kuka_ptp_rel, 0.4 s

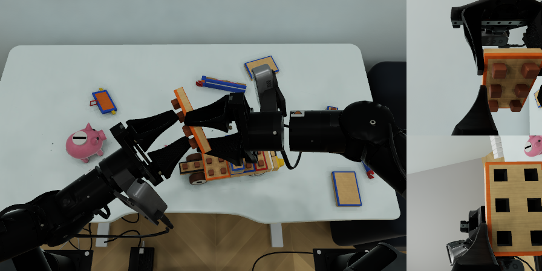R joints 31 71 -50 81 48 4, 195 7 415, 11 95 -30, -24 -27 -93, 63. L joints -54 61 -19 -1 -42 71, 202 43 402, 58 -81 9, -23 -27 -94, 62. Camera -3 6 854, 40 -1 -92, 0 -100 1

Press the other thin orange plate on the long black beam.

R: GRIP(22.3)
L: PTP_REL {A1 -1.34, A2 0.59, A3 -0.70, A4 -3.24, A5 0.13, A6 3.16}
L: GRIP(60.3)
